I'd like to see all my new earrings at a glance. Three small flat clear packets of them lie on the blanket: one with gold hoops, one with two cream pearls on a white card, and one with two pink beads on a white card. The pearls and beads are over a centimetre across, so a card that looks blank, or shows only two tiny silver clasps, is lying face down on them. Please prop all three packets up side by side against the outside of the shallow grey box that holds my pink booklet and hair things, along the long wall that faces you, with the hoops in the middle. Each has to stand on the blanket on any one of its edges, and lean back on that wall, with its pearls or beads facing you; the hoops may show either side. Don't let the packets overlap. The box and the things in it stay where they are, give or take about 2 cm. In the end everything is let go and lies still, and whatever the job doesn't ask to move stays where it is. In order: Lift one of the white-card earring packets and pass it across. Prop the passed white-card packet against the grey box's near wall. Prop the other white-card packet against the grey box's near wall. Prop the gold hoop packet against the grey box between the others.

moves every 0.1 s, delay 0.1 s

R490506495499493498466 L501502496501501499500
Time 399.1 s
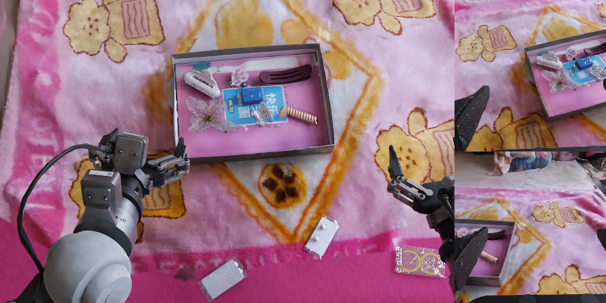C571 R574704325486526596599497515097e596679162 L470707330514558580599498484101e404669195

R480513490497485495466 L503504493501502497500
R479519487496483494475e539487503 L502507490500502497500e481476499
R480518487496483494493 L501507490501502497500e479474501
R478518486496483494500 L502509489501503498500
R478517486497483494500 L502510488500502498500
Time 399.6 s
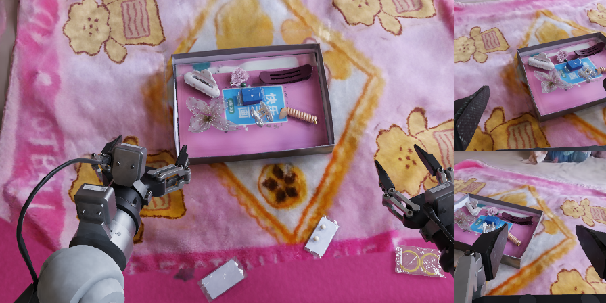C571 R564711319464533587590489542068e608675165 L472709326520555581598493480101e399663193

R477518487497482494500 L501509490500502497500
R478517488497482494500 L502508490501502497500
R478516489497483494500 L500508490501502498500
R478516489497483494500 L502508489500502497500
R477516489497483494500 L501508490501502497500
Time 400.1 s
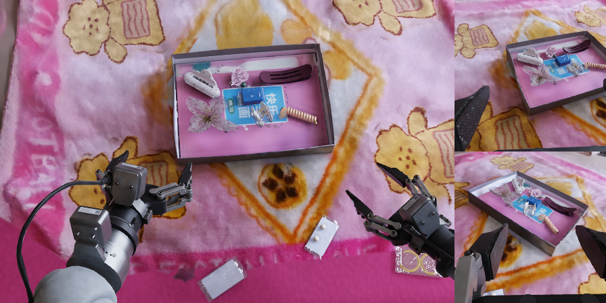C571 R551719311442542570571484569068e622672174 L474712321527552581596487477101e398657189

R478516489497483494500 L501508490501502497500
R477516488497482494500 L500509490501502498500
R478516489497483494500 L501507491501502498500
R478516489497483494500 L501508490500502497500
R478516489497482494500 L501507490501502497500
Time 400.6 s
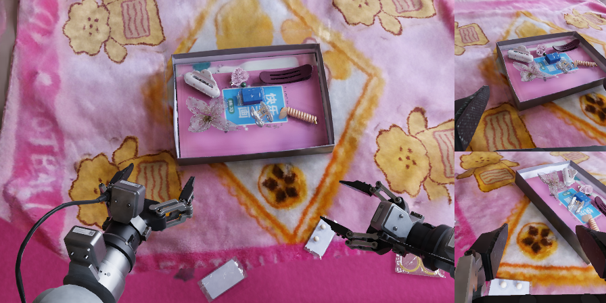C571 R539727304428552546543482588068e631673189 L476715316533548581594482472101e397653186

R479516490497483494500 L501508490501502498500
R478515490497483494500 L501509490501502497500
R477515489497483494500 L502508490501502497500
R478515490497483494500 L501509489500502497500
R477515490497483494500 L503508489500502497500
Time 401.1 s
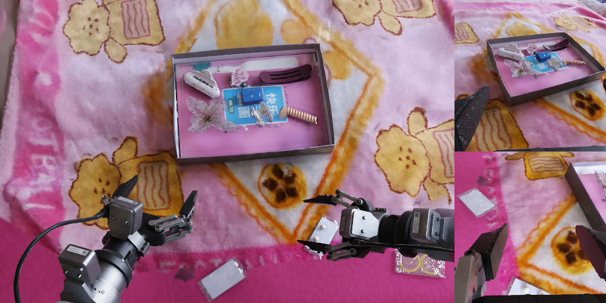C571 R527736295425564516507485599068e631679209 L478717311540544581592477468101e397650183

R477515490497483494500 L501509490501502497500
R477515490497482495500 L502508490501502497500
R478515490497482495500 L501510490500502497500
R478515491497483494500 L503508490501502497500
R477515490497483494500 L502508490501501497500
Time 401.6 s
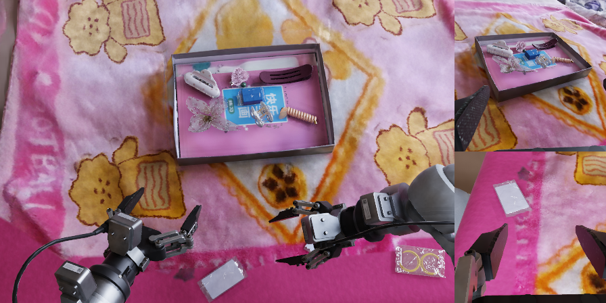C571 R517744289430571491477491597068e626684226 L479720307545539580589473464101e397649181

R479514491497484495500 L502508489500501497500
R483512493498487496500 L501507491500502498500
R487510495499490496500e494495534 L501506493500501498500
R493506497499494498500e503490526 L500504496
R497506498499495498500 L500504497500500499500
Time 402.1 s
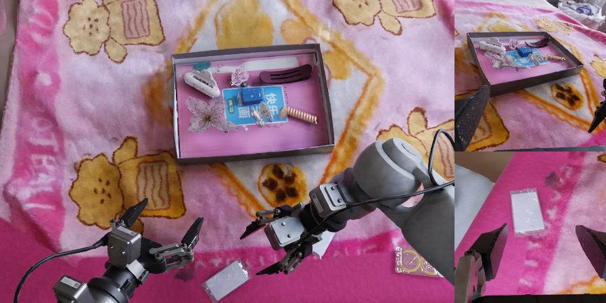C571 R508748284438574474457496590068e618687242 L480722303548537580587470462101e398648180

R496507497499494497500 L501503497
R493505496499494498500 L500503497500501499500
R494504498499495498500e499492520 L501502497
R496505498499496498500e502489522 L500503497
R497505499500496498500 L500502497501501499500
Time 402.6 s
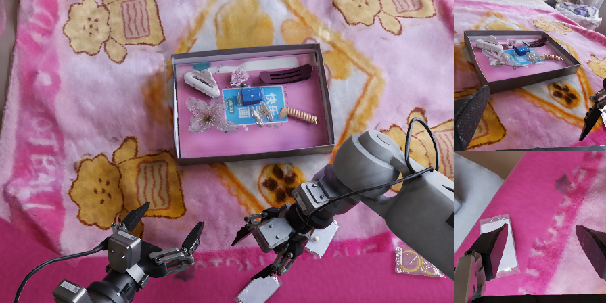C571 R505751282444576467448499586068e616685250 L481723302550535579586468460101e398648180

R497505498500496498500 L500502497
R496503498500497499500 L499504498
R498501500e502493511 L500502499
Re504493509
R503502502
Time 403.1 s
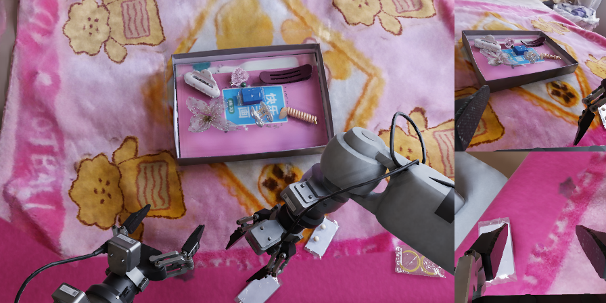C571 R504752281446576465445500584068e616683254 L481724301550535579586468459101e398648180

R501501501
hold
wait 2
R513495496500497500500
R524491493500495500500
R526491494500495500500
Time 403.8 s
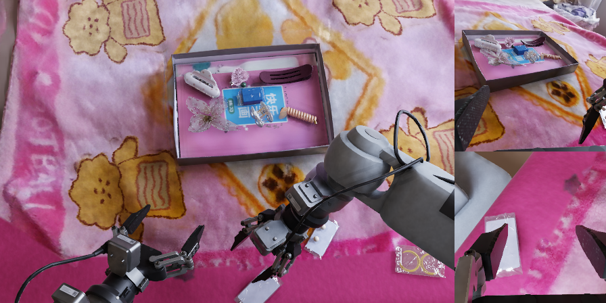C571 R510751280448577463442500582068e618680255 L481724301550534579586468460101e398649180

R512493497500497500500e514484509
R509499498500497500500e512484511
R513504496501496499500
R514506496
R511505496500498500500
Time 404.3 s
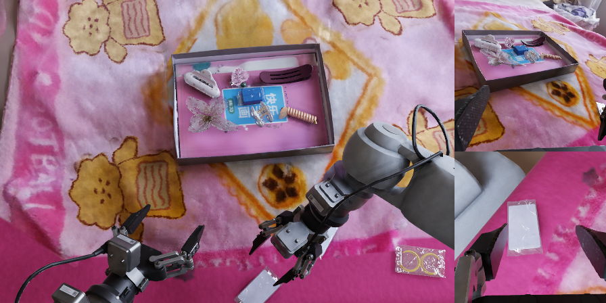C571 R516750279450577460438500579068e624675257 L481724301550534579586468460101e398649180

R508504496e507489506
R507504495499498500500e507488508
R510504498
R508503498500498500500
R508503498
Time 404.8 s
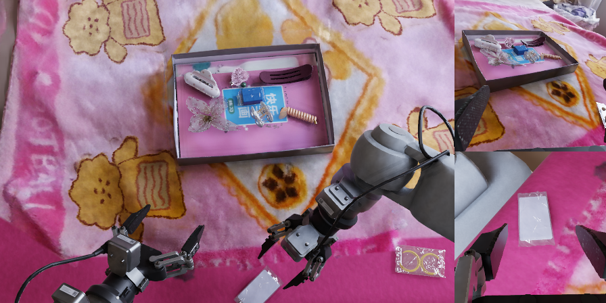C571 R520752277451576458436500577068e627671258 L481724301550534579586468460101e398649180

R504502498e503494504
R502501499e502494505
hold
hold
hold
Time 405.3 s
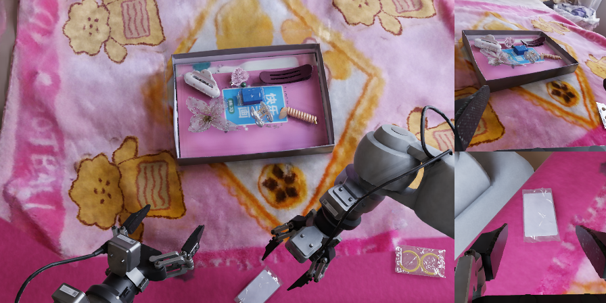C571 R521752277451576458435500576068e627670259 L481724301550534579586468460101e398649180

hold
R494510495500498500500
R488517491500496500500
R486517489500496500500
R492512492
R495510493
R495510493499499500500e495499507
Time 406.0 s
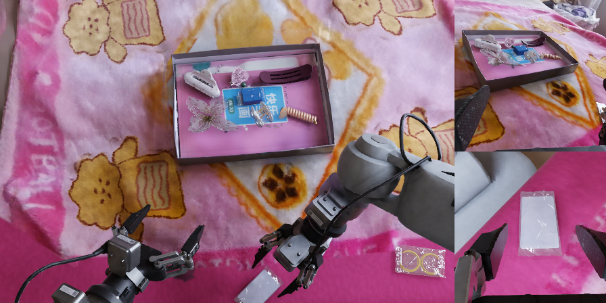C571 R517759274453577457432500574068e623673261 L481724301550534579586468460101e398649180

R494509492e495499508
R496508496
R497505498501499500500
R497505497
R496505495
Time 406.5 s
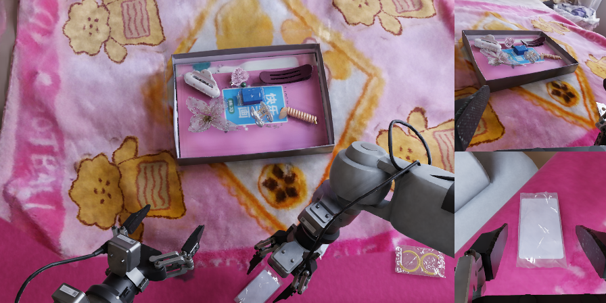C571 R515762272453577456431500573068e621673262 L481724301550534579586468460101e398649180

R495506494
R496506495
R498504497499500499469
R500502497499500499469
R500501498500500500479
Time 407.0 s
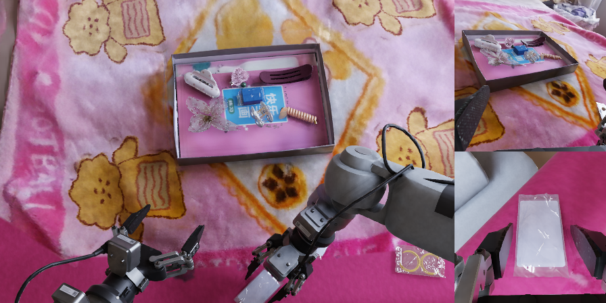C571 R513764271454577456431500573043e620674262 L481724301550534579586468460101e398649180

R500500498500500500494
R500500498500499500494
R499500498500499500494
R499500498500500500504
hold
hold
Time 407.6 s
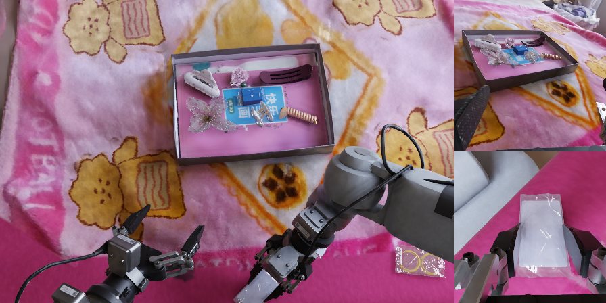C571 R513764270454577456431500572043e621674262 L481724301550534579586468460101e398649180

hold
hold
R500485502498501500500 L503500500
R499470503497503500500 L506501500
R498474507499503500500 L505501500
R497481510495507499500 L505501500
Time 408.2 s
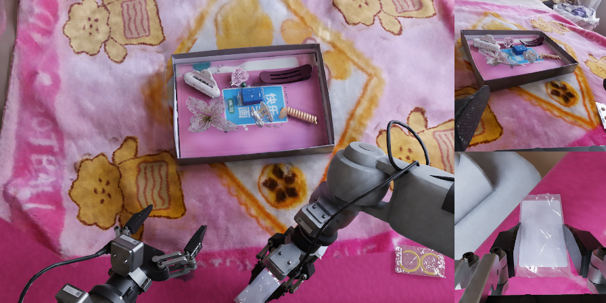C571 R513756271453576455433503574043e622673263 L482724301550534579586468459101e399650179

R497484512489512498500 L506501499
R497486518488514497500 L507501499
R497489519488514497500e498495508 L508501500
R496490518488514497500e499495508 L508501500
R499493518488514496500 L508501500
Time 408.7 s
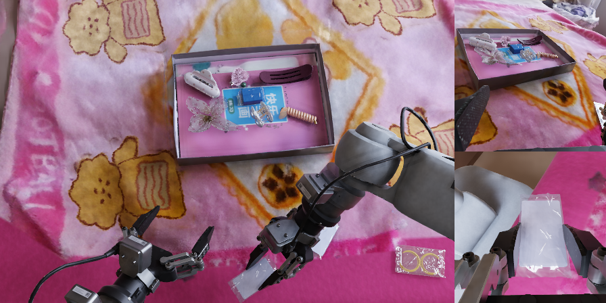C571 R511749277445567450456527586043e622672264 L486725301550534579586468459101e401653179

R497492516487514497500 L507501500
R497492516487514498500 L507501500
R497493515487514498500 L508501499
R497493515487514497500e501497502 L508502499
R496492515488514497500e502496503 L508501500
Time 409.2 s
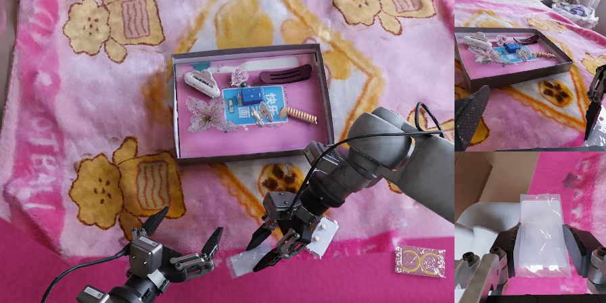C571 R509745283436558450477547585043e621672264 L489726301550534579586468459101e403655178

R499493516488514496500 L507501500
R499493516487514497500 L507502500
R498493516488515497500 L507502500
R497493515488515497500 L507502500
R497491514487514498500e504495501 L507502499
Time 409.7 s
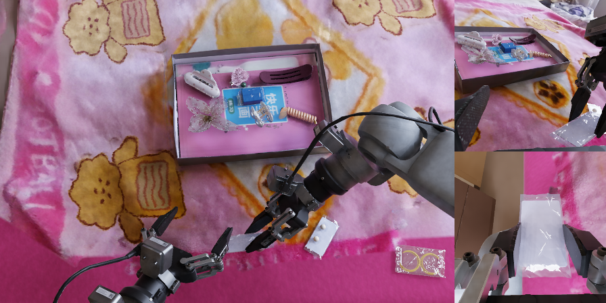C571 R507741291428553455502567575043e622671264 L493726301550534579586468459101e405658178

R497492514487514498500e505493503 L507502499
R500495515488513496500 L506503500
R498493514488513497500 L506503500
R500494514488513496500 L507503499
R501495513488513496500e509469520 L507502499
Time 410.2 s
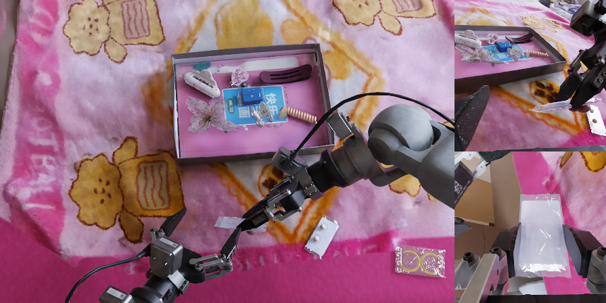C571 R504736299418545464523582552042e625665267 L497727301550534579586468459101e407661178

R500494512488512496500e507472517 L507502500
R500495511489511496500 L506502500
R499495509491509497500 L505502500
R499495507493507498500e503486507 L504502499
R500496505496504499500e501486509 L502502500
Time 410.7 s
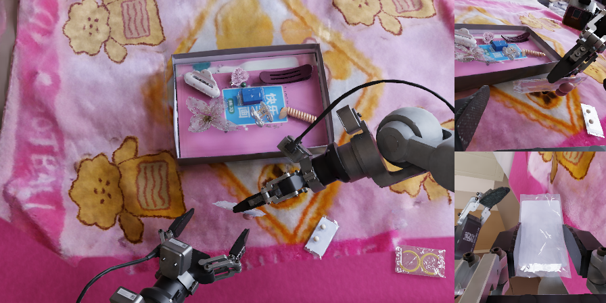C571 R503734304415544472536589530042e628655272 L500728301550534579586468459101e409663177

R500497505497504499500 L502502500
R499497506495506498500 L502501500
R498495507494506499500e501488507 L503501499
R498494507494506499500e500484510 L503501500
R500498505497504498500 L503501500
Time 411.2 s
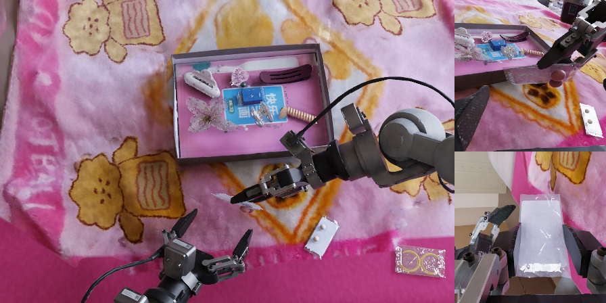C571 R503733307413544477540590517042e629651275 L501728300550534579586468459101e410664177

R500498502
Re499495504
R500498501e499495504
R499498501
R498498501
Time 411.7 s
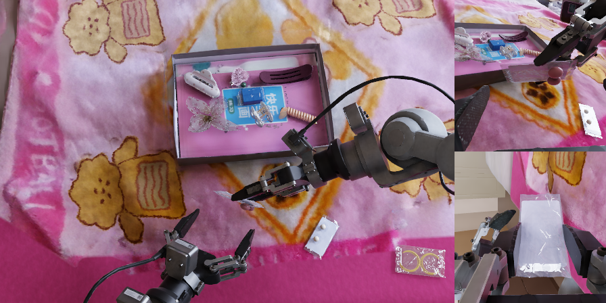C571 R503732307413544477541590516042e629648276 L501728300550534579586468459101e410665177

R499499502
hold
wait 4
L504504508
L507507515
L507506517
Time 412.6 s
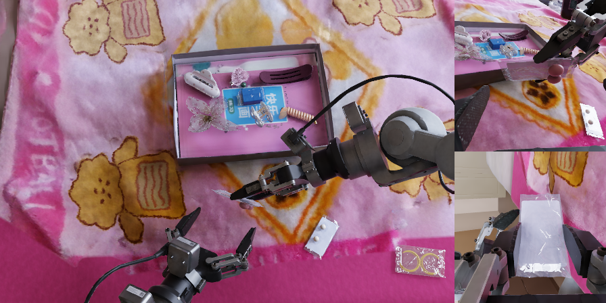C571 R503732308413544477541590516042e629648277 L502730303550535579586468460101e411667179

L505504510
L505503508
L505504507
L504502508
L504503506
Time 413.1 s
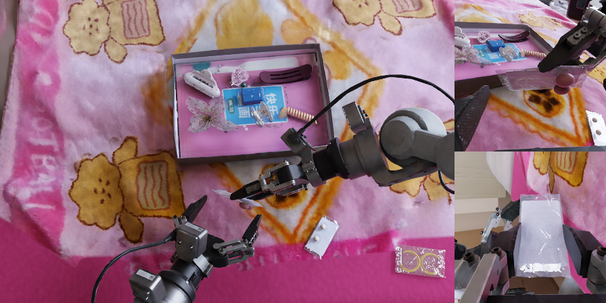C571 R503732308413544477541590516042e629648277 L505732308550535579586468460101e414672181

L503501504
L503501503
L504502505
L504502506
L503501504
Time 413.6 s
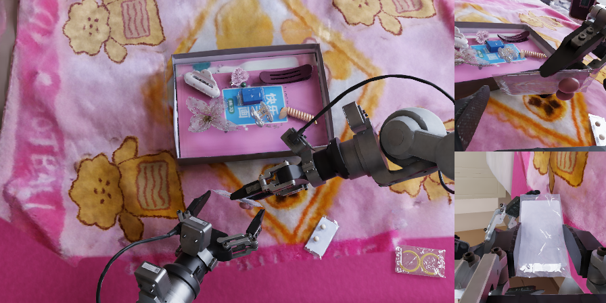C571 R503732308413544477541590516042e629648277 L506733310550535579586468460101e416675183

L501500501500500499478
L500500500500500499478
L500500500500500500483
L500500500500500500493
L499500500500500500493
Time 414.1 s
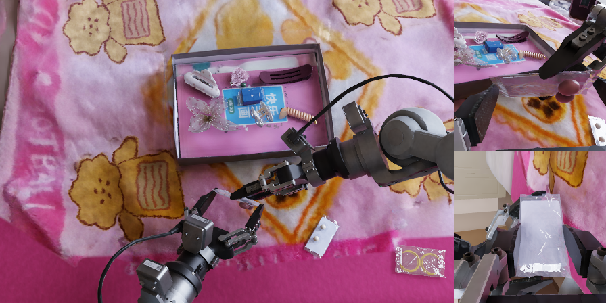C571 R503732308413544478541590516042e629648277 L507733311551534579585468459086e416676183

L499500500500500500493
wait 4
R500499499500500500531
R500500499500500500531
R500500500500500500523
R501500500500500500506
hold
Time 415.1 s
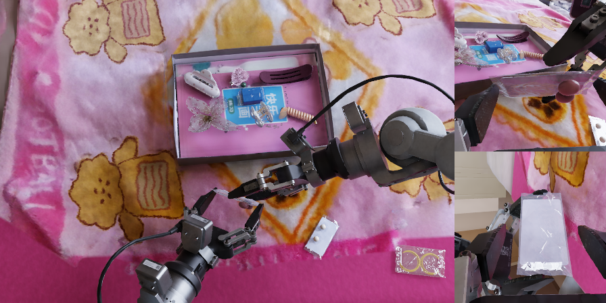C571 R503732308413544477541590516072e630647276 L507733311550534579585468460086e416675183

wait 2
R512494503 L495500497498499501490
R524488506 L490500494496497503490
R530486510 L489506503492495506490
R529485508e510474501 L490512513488493508490
R523497501504496494529e504470508 L491511520488491509490
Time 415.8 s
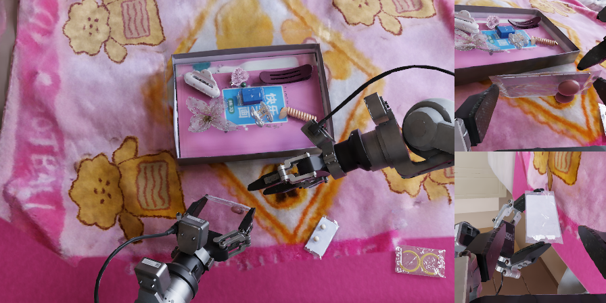C571 R513727310413543477540590516072e633642275 L501739311541549577591471470086e418676184

R518510495508492487529 L493509521489491509490
R513511491509490486520 L493510520488492508490
R513511490509490487505 L493511520488492508490
R513511492510490487500e494471513 L492511522489491509490
R513511491509490486500e491467516 L492512521488491508490e526527535
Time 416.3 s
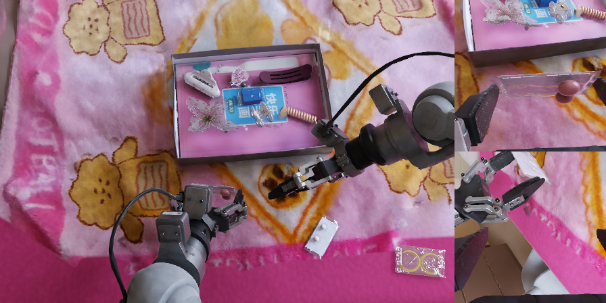C571 R523734307432569474558571540100e633629279 L494749320516574565599484493085e430690196

R514511491509490485500 L492514521488491508490e523524542
R514512491509490486500 L491513522488492510490
R513512489509490487500e488476513 L495517521489493508490
R513511490509490486500e484472516 L494517525491495508490e499506562
R515511490509490485500 L496518519494497505490e494500547
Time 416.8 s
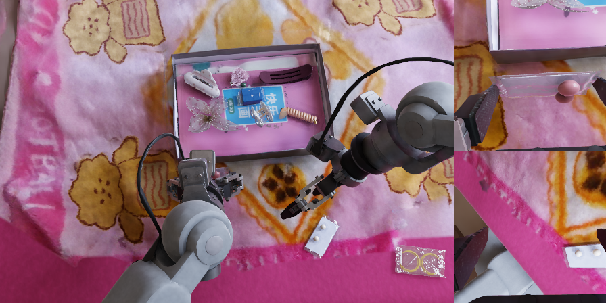C571 R531741304455587478565548559100e628618285 L490757327498587549600497508085e436697214

R513511489509490486500 L497512518499500503490
R513512488509490487500e478479516 L499514512
R513512489508490487500e472476519 L500513511e489494521
R510507493505494491500 L500507507e484491522
R507506493504495493500 L498502504
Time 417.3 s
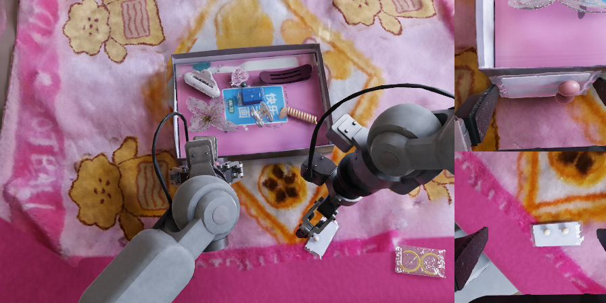C571 R539747301480597488563522575100e617608292 L489763334496588548600500509085e431695229

R509508494505494491500e474484514 L501500501
R507507492505493492500e467480516 Le487492514
R506503497503496495500 Le483489518
R506503496502498496500
R505504497503497495500e477489509
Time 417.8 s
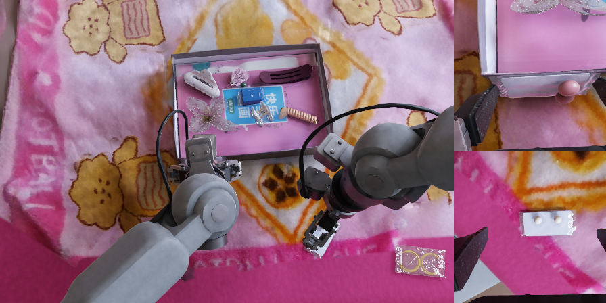C571 R542750300490599494559510580100e608603297 L489763334496588548600500508085e427692234

R504505495503496495500e472488510 Le488490515
R507504497504496494500 Le484488519
R507505496503497495500 L497499500
R503504495502497496500 L499500499
R501503496
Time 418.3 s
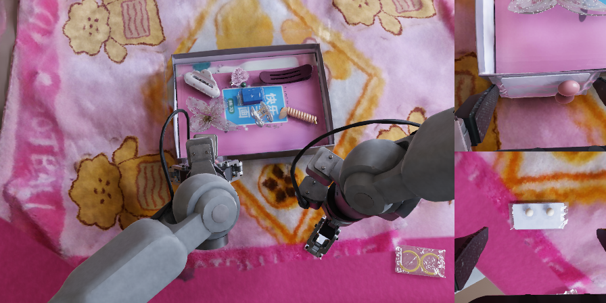C571 R545752299500600500555500584100e600601299 L489763334496588548600500508085e424690237

R499501496 Le492493510
R500501497 Le493494509
R500501498
R500501498
R500501498
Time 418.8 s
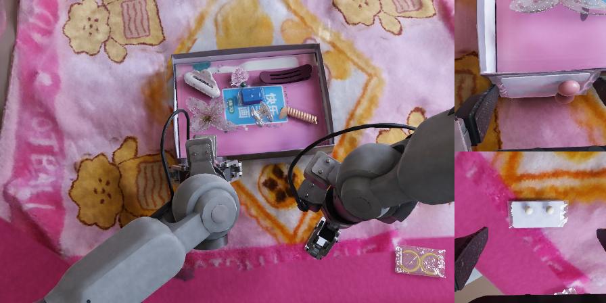C571 R545752298500600500554500584100e599601300 L489763334496588548600500508085e423689239

hold
hold
hold
hold
R500509500 L499500500500500500516
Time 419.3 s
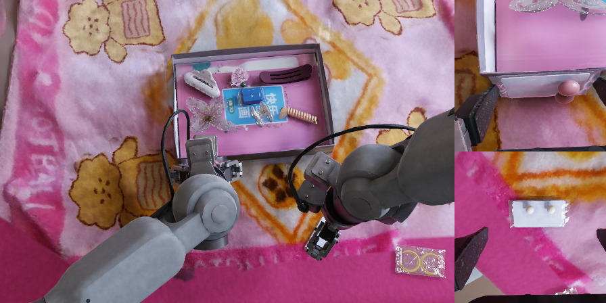C571 R545752298500600500554500584100e599602300 L489763334496588548600500508085e422689239

R500519500 L499500500500500500516
R502523500 L500500500500500500513
R502523501 Le495494509
R501519502 L501492496e491492508
R501515502 L499484493
